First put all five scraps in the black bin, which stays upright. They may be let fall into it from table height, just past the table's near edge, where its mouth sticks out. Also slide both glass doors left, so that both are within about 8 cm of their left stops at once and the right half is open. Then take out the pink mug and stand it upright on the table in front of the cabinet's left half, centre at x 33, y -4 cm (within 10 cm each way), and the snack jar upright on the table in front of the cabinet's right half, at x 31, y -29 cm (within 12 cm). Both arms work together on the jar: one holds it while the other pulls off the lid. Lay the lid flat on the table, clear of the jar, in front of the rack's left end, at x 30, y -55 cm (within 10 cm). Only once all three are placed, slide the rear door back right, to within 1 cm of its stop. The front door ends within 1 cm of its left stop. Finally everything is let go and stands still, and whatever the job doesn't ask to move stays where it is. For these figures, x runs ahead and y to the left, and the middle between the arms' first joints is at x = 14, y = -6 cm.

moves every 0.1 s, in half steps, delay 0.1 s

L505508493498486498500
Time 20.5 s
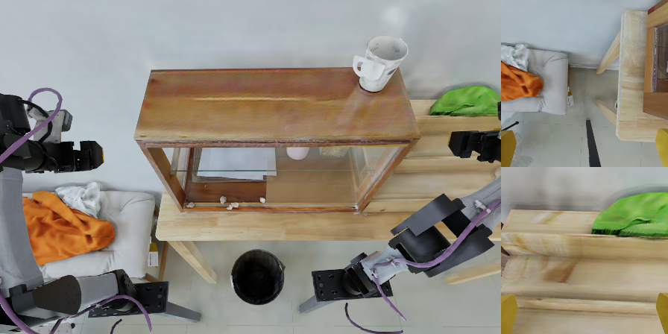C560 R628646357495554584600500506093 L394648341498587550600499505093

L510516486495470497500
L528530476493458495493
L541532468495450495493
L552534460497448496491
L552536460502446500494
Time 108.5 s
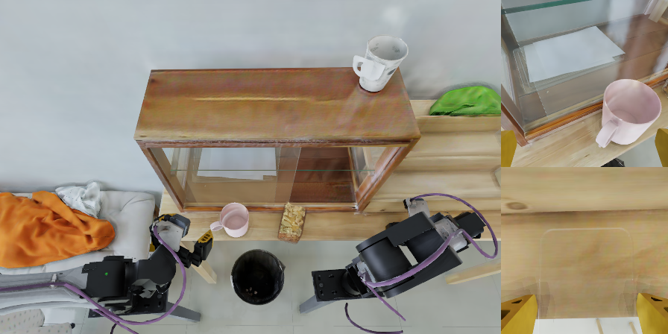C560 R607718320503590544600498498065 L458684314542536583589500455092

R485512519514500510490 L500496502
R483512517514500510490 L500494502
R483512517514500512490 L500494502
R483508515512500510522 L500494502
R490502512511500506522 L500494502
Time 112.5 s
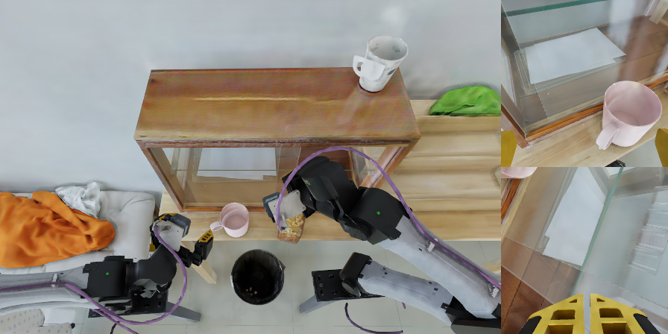C560 R514659331453563562464422552000 L458684314542535584590501455092

R504470511513504504500
R505484505507502503500
R504492501
R502496500
hold
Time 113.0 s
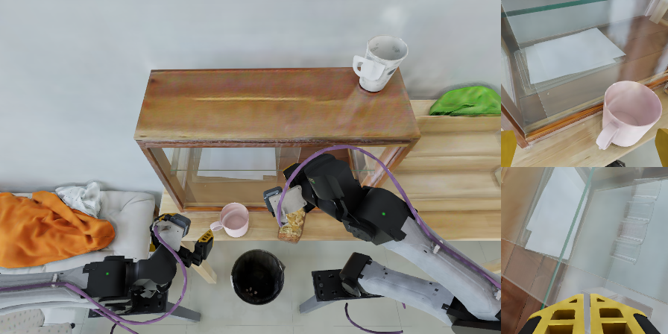C560 R514654333453558567467418547000 L458684314542535584590501455092

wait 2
R496498513
R494494523502498502500
R499488539507504503500
R505486546509510502500
R506478546513514504500
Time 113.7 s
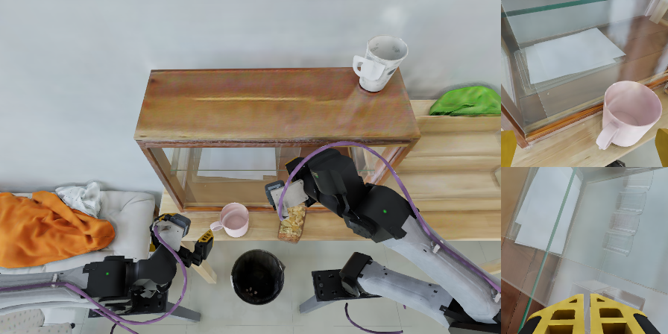C560 R516652336454555570469416546000 L458684314542535584590501455092

R512468555519522505500
R518462564523528504500
R523456571527532505500
R533462569525534501500
R543468565522538500500
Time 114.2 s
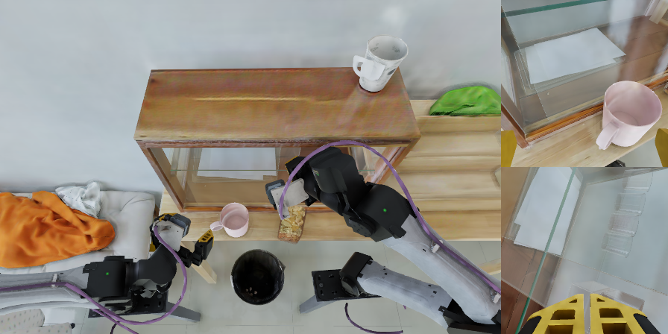C560 R516652337453555569469417545000 L458684314542535584590501455092

R558468562521540502500
R575468561521544502500
R604468558521552502500
R624470556522560500500
R637468556524564500500
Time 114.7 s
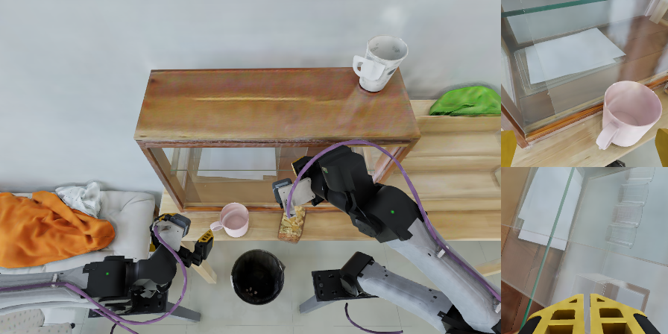C560 R521652337456556570472417549000 L458684314542535584590501455092

R636464554527564501500
R632460555527564501500
R624458552527560503500
R620454553529558503500
R618452555531556502500
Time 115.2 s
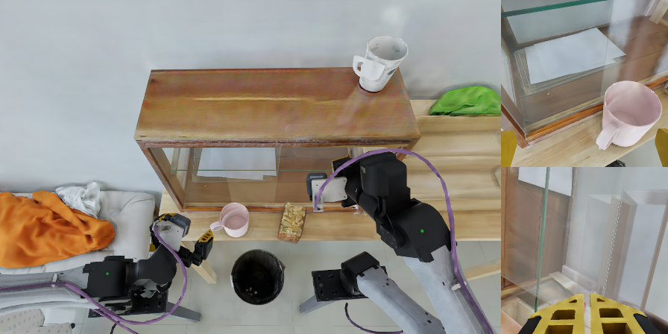C560 R545651337478556580488417554000 L458684314542535584590501455092

R612452554531554500500
R606452556531548500500
R585456551528538499500
R566462547526528499500
R543468543522518498500
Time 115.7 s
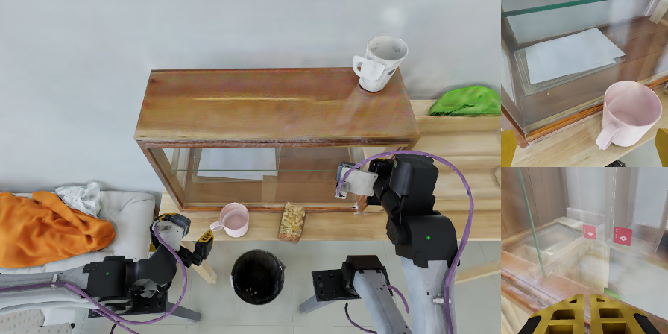C560 R566651338507556583506417555000 L458684314542535584590501455092

R532474541518512499500
R520494523508508499500
R518512507498508500500
R505532483488502500500
R497550460478498502500
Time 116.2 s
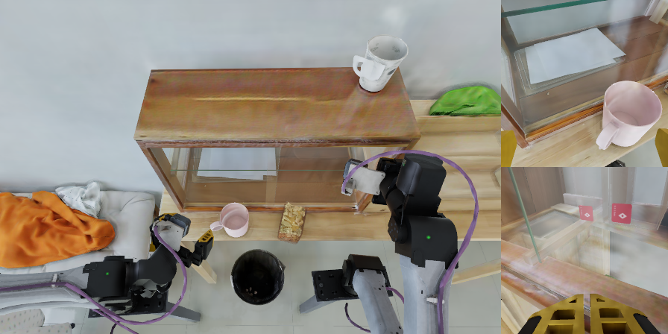C560 R570651338512555583509416554000 L458684314542535584590501455092

R490558427460492505514
R485568397441490509507
R486560391429494513540
R483552395424494518540
R486550425434496518540
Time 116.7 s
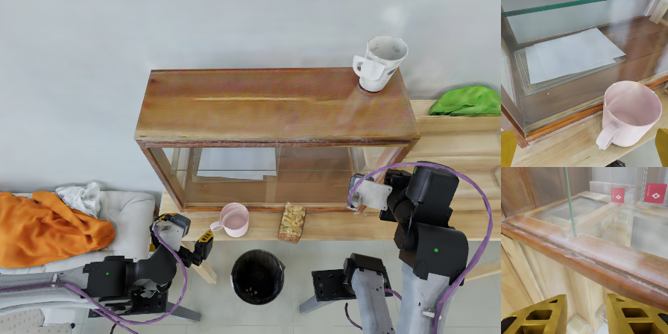C560 R572652326515567572510426567034 L458684314542535584590501455092

R488544449448498518535
R481540465466494514524
R479530473476494513509
R480528477482494512500
R482526481484496511500
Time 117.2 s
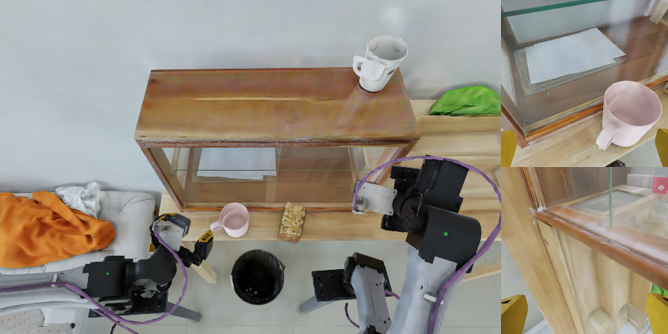C560 R573655320514580558514440579079 L458684314542535584590501455092

R483526483484496511500
R483524485484496511500
R485522486486496511500
R488518492489498508500
R493512495495498505500
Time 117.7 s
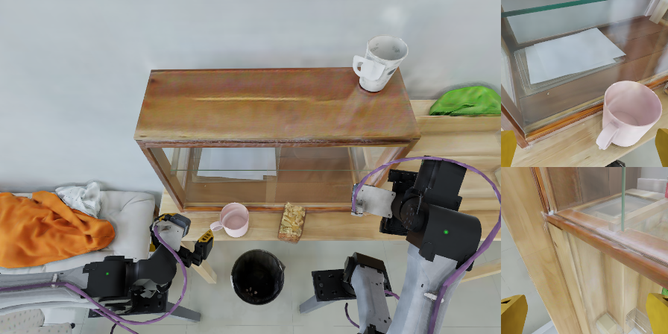C560 R572656319512583555514444582079 L458684314542535584590501455092

R495506497
R498506498
R500504500
R500504500
R502504500
R502504500
hold
